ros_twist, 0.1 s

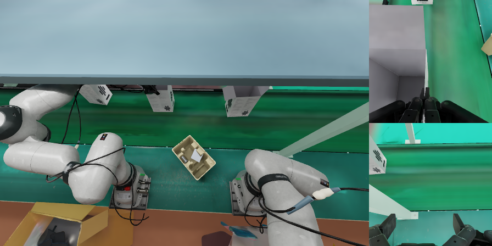R 134 -687 408, 51 -3 -86, -2 -100 2, 89. L 467 209 216, -5 -50 -87, -100 1 5, 3. Camera -100 -7 901, 47 5 -88, 5 -100 -4

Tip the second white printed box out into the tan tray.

right_twist: {linear: {x: 0.000, y: 0.000, z: 0.000}, angular: {x: 0.00, y: 0.00, z: 0.00}}
right_gripper: {position: 0.089}
left_twist: {linear: {x: 0.002, y: -0.003, z: -0.033}, angular: {x: 0.02, y: -0.08, z: 0.00}}
left_gripper: {position: 0.000}
